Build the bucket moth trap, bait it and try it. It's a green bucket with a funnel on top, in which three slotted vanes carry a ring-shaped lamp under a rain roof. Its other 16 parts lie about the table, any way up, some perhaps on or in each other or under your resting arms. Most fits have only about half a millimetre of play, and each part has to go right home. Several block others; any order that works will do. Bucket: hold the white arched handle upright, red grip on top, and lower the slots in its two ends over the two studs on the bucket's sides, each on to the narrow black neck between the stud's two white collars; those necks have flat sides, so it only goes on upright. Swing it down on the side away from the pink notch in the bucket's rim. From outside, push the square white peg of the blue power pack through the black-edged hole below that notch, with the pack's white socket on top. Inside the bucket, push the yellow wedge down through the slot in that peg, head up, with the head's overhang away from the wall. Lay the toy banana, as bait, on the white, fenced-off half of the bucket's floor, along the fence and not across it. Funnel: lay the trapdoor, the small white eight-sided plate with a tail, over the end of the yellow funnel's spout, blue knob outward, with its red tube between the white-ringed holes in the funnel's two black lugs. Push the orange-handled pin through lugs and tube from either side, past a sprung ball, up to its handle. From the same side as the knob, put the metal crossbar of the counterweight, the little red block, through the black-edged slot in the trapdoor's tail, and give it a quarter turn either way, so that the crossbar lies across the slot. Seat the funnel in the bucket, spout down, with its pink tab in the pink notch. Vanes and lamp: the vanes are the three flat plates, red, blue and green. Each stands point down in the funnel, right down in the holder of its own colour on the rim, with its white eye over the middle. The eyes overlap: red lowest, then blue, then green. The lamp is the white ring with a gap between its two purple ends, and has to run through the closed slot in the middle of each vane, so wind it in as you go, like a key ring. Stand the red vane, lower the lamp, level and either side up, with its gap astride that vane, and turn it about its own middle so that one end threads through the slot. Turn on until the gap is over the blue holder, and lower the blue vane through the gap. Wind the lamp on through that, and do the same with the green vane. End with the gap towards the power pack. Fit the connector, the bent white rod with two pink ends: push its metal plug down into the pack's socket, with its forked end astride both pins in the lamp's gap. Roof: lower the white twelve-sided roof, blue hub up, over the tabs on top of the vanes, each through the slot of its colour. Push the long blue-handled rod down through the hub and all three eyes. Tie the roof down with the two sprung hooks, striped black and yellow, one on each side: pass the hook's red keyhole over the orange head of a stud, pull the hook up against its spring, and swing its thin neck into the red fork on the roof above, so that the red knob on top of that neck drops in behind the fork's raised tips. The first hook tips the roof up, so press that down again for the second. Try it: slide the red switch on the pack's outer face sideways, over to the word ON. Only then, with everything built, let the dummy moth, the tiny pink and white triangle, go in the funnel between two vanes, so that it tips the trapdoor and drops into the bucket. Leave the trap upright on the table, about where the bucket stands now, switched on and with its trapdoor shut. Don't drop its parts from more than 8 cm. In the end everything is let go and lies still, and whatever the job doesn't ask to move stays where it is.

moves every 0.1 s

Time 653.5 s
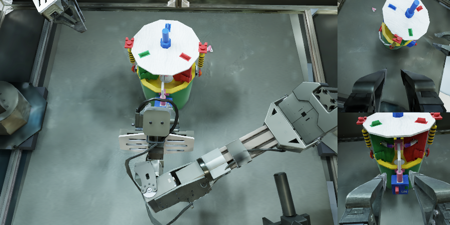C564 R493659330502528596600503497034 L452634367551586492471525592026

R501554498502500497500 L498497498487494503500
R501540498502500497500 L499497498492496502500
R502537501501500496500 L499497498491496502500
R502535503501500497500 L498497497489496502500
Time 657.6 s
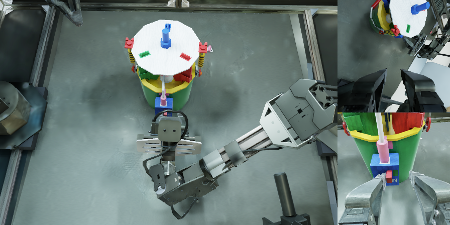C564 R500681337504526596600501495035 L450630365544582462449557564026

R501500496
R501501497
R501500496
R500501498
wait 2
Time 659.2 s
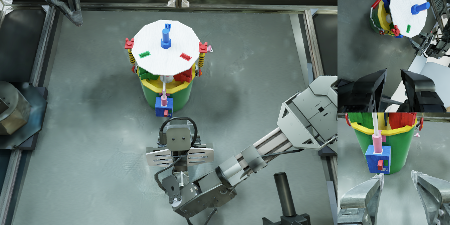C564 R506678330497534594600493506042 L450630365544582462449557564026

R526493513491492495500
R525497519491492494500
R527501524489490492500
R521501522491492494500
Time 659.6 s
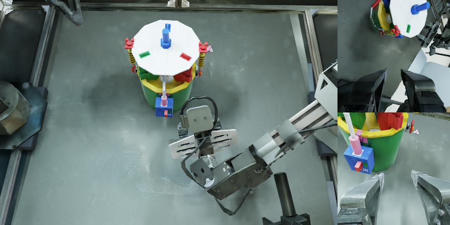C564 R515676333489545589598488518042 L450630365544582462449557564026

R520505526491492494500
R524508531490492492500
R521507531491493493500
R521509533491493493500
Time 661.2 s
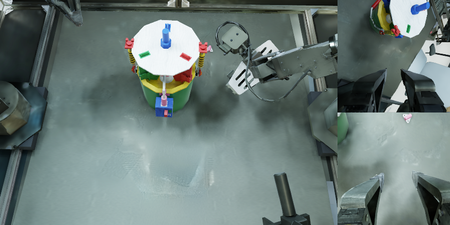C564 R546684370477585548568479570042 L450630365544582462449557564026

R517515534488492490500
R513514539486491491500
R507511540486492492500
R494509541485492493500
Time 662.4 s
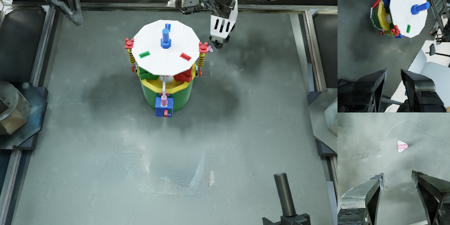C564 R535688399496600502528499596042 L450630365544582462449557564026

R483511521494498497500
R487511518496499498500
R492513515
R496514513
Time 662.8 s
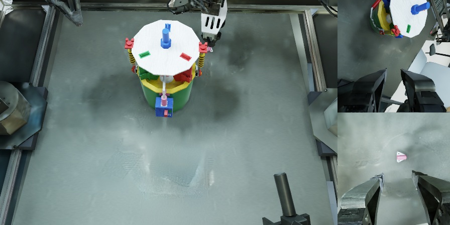C564 R531691402500600498525502597042 L450630365544582462449557564026

R498514511
R499513511499502501500
R499513511
R500514510
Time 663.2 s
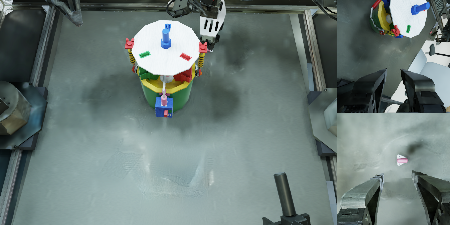C564 R531694402500600497524503597042 L450630365544582462449557564026

R499510511
R500508511
R500507510
R501507510
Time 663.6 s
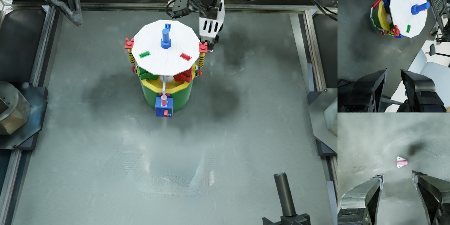C564 R531695402500600497525503597042 L450630365544582462449557564026

R500506510
R501503509
R500501505
R499501502
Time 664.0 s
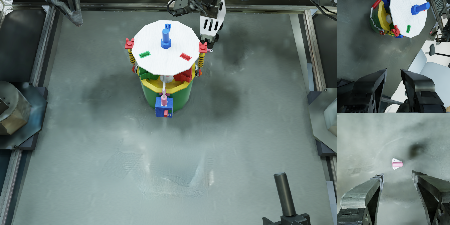C564 R531696404499600497526504596042 L450630365544582462449557564026

hold
hold
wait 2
R500506500500500501500
R501511500500500502500
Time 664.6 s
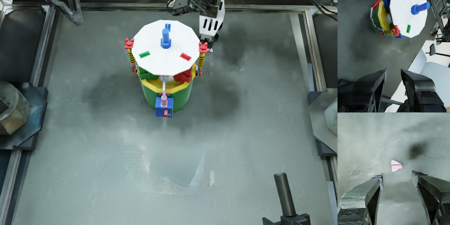C564 R530697405497600497526503596042 L450630365544582462449557565026

R501514499500500502500
R503512498
R504512496
R503511495
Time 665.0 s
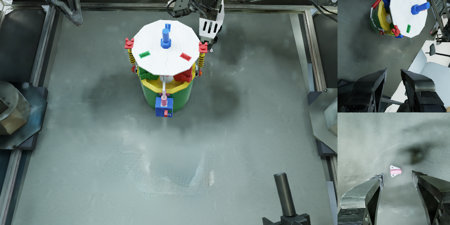C564 R530700405495600498527503596042 L450630365544582462449557564026

R503512495
R503512495
R503510495
R503509495
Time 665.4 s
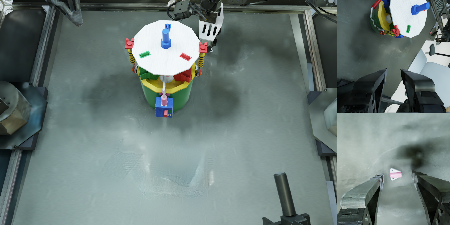C564 R530703405495600498527503596042 L450630365544582462449557565026

R504507496
R504505495
R503504495
R504504496
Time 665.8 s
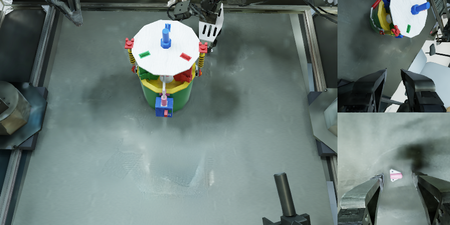C564 R530703405495600498527503596042 L450630365544582462449557565026

R503504495
R502502497
R501501498
R501501498
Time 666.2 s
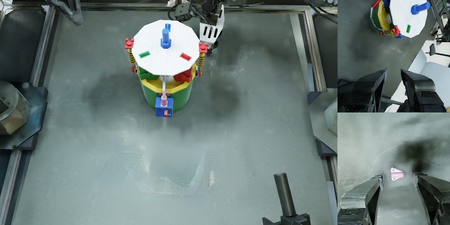C564 R531704405496600497527504596042 L450630365544582462449557564026

hold
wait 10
R500499500500499501460
R500500500500500501460
R500499500500500500472
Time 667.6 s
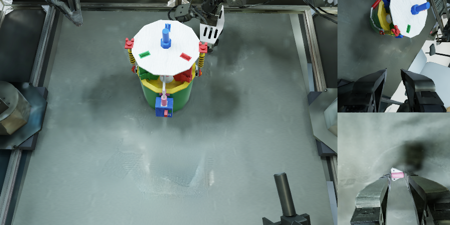C564 R531705404496600497526504596019 L450630365544582462449557564026

R500499501500500500482
R500499501500500500482
R500498501500500500482
hold
R500498501
hold
R499498502
hold
R499499502
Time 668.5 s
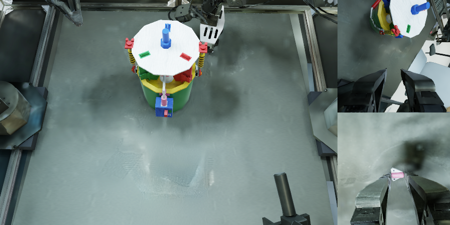C564 R531705404497600496526504596019 L450630365544582462449557564026

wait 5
R500486500500499501490
R500473499
R497462495499497508490
R495460490499494515490
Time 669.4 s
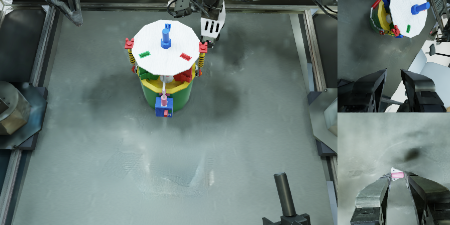C564 R530696403491600496522506597019 L450630365544582462449557564026

R496465487498492518490
R497473485497492519490
R498479484497492519490
R497481484497492519490
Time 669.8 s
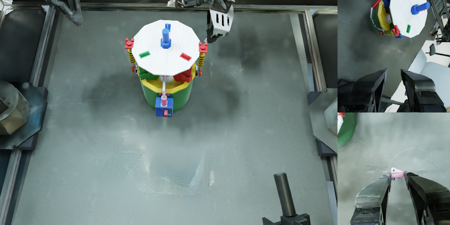C564 R528687399472596493508510599019 L450630365544582462449557564026

R497482484496492519490
R498484484496492519490
R497484484496493519490
R497485483495493519490
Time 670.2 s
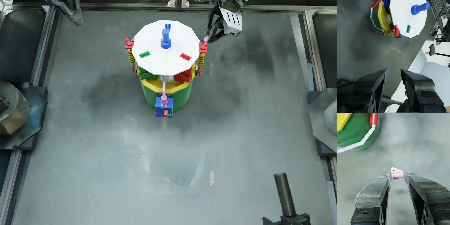C564 R526679394450585485490511599019 L450630365544582462449557564026

R497484483495493519490
R498484483495492518490
R498484482494492518490
R497485481494492518490
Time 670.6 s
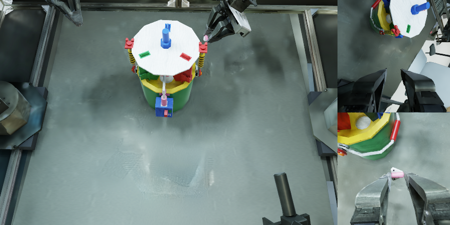C564 R524673389434571476475509596019 L450630365544582462449557564026

R497484482494492519490
R497484482494492519490
R496484481493492518490
R495485481493491518490
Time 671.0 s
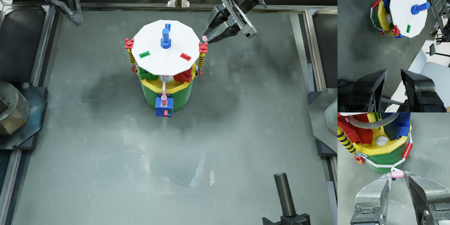C564 R522666384423554465461503592019 L450630365544582462449557564026

R492487479493491518490
R490491478493491517490
R493497484494495510490
R492503485494497505490
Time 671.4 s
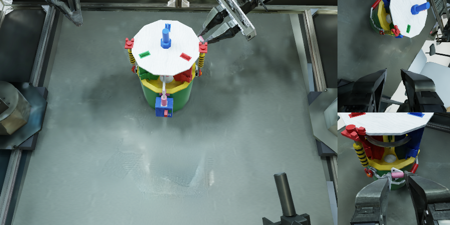C564 R519662379418538457453497588019 L450630365544582462449557564026

R490506485495498503490
R489507483495498502490
R491507486495498501490
R493509488496499500490
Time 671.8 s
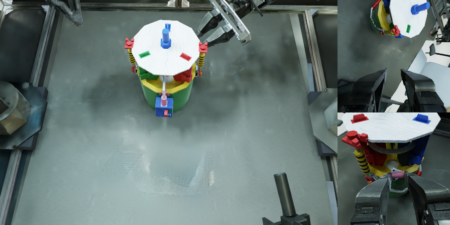C564 R516662376418535455451497587019 L450630365544582462449557564026

R493508490497499499490
R493508490497499499490
R493509490496499499490
R493507491497500499490
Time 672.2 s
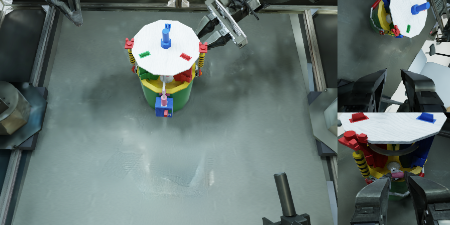C564 R514664375418535454451497587019 L450630365544582462449557564026

R495505493
R497504494
R498503495497500500490
R499504495497499500490
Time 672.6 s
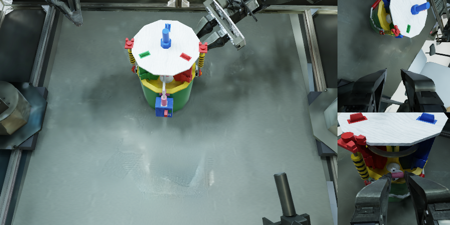C564 R513664374418535455451497587019 L450630365544582462449557564026

R499504495497499499490
R499504496497499499490
R499503496
R500502497
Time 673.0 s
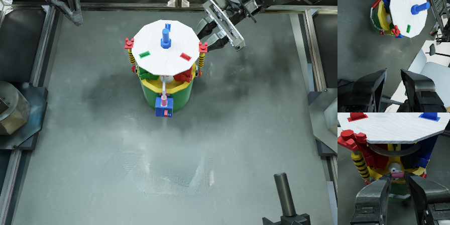C564 R513665373418534454450498587019 L450630365544582462449557564026

hold
hold
hold
R495502496
R490504493
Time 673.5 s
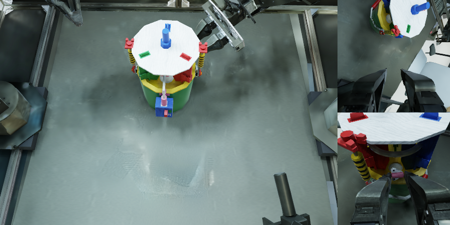C564 R512665372418534453450500587019 L450630365544582462449557564026

R486506491
R485506491
R490503496
R491502497
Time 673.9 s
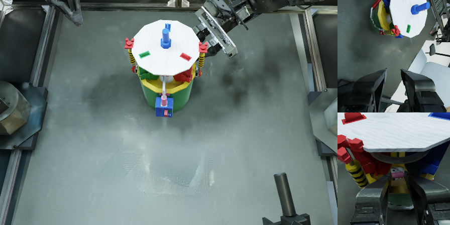C564 R508668369419534453450501587019 L450630365544582462449557564026

R491502499
R490503497
R493501498
R494500499
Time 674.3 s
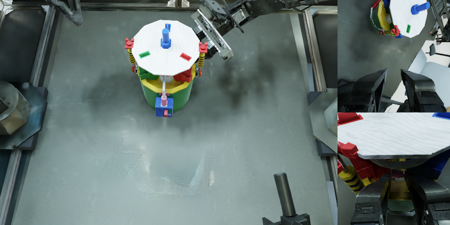C564 R505669368419534453450501587019 L450630365544582462449557564026

R493500500
R494500500
R494501499
R494500499
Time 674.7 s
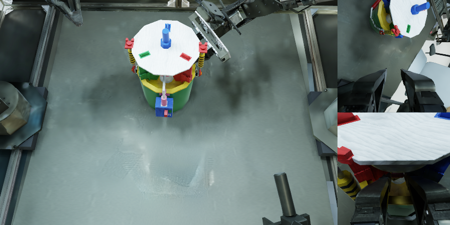C564 R504669367419534453450501587019 L450630365544582462449557564026

R495500499
R496499499
R497499501
R498499501
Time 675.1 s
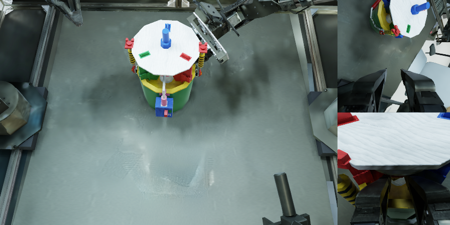C564 R503670366419534453450501587019 L450630365544582462449557564026

R498498502
R499499502
hold
hold
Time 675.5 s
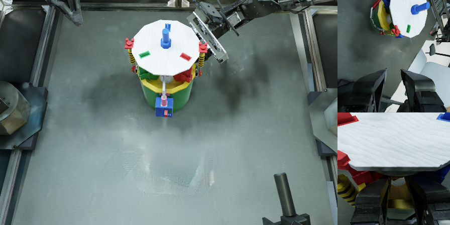C564 R502669367418534453450500587019 L450630365544582462449557564026

hold
R500500500500500500514
R500499501500501500509
R500500500500501500506
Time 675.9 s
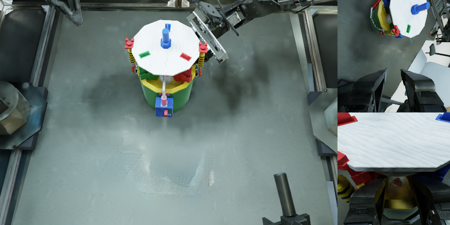C564 R502669367418534454450500587028 L450630365544582462449557564026

hold
hold
hold
hold
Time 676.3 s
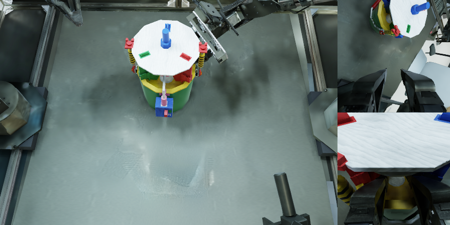C564 R502669367418534454451499587027 L450630365544582462449557564026

hold
hold
hold
hold
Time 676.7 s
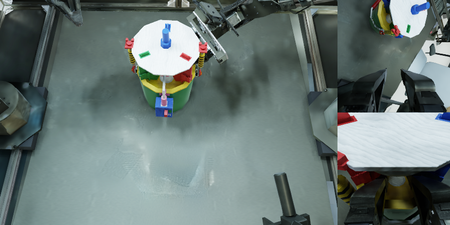C564 R502669367418534454451500587027 L450630365544582462449557564026

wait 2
R509495506
R518492511
R525490518
R527490520
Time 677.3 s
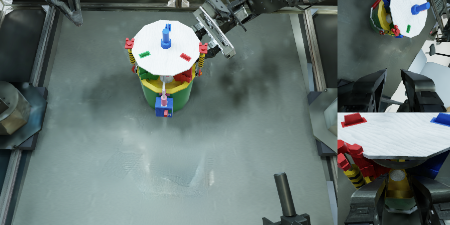C564 R506667368418534453450498586027 L450630365544582462449557564026

R519494515
R517495512
R517495511
R517495512
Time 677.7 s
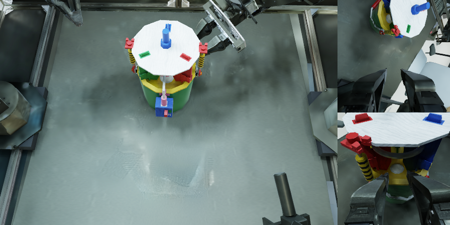C564 R513664372418534453449498586027 L450630365544582462449557564026

R512496511
R510498509
R510498508
R510497508
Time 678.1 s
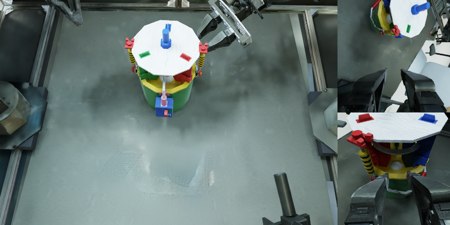C564 R517663374418534453450498586027 L450630365544582462449557564026

R510498509
R509499508
R509499508
R509498508
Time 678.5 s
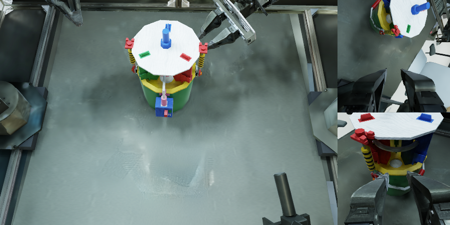C564 R519662376418534453450498586027 L450630365544582462449557564026

R506499507
R504501506
R503502504
R502501504
R502501504
R502501504
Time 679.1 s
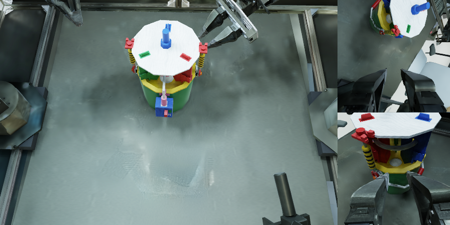C564 R520661377418534453450498587027 L450630365544582462449557564026

R502502503
R501501503
hold
hold
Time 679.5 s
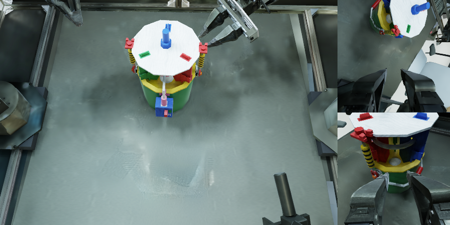C564 R521661377418534454451499587027 L450630365544582462449557564026

hold
hold
hold
hold
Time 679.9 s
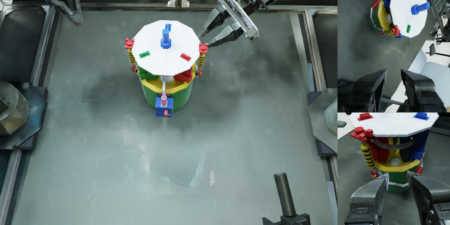C564 R521661377418534454451499587027 L450630365544582462449557564026

hold
hold
hold
hold
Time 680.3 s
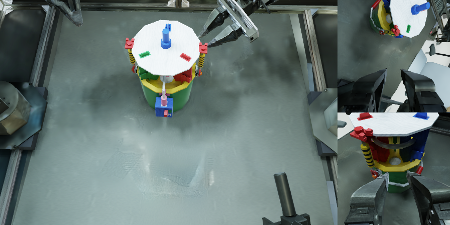C564 R521662377418534454451499587027 L450630365544582462449557564026

hold
hold
hold
hold
